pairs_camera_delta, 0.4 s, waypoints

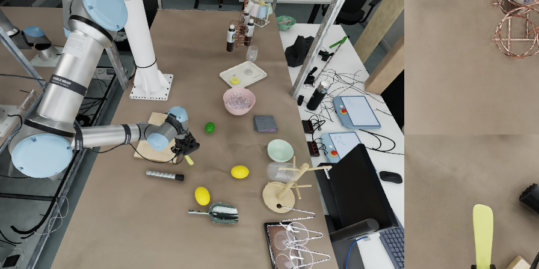R -93 94 1098, 1 58 82, -84 44 -31, 18. L 149 -1101 1773, -5 54 84, 5 84 -54, 88. Camera 1026, -1 -58 -82

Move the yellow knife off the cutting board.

R: position x=+78 y=+40 z=+33 rotation rx=+0.1 ry=+8.5 rz=+12.0 grip=-17
